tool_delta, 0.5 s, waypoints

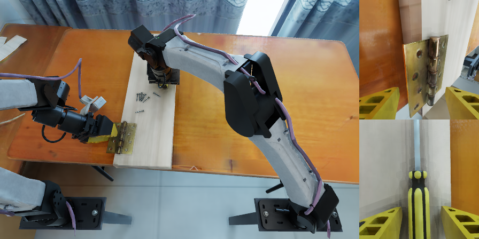R -50 571 460, 2 91 42, 100 -1 -4, 44. L -213 566 243, 71 70 -5, 70 -72 -4, 52. Camera 620, 0 89 46, 100 0 0

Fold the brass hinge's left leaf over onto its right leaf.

R510513451501501500499 L503513515501501500501
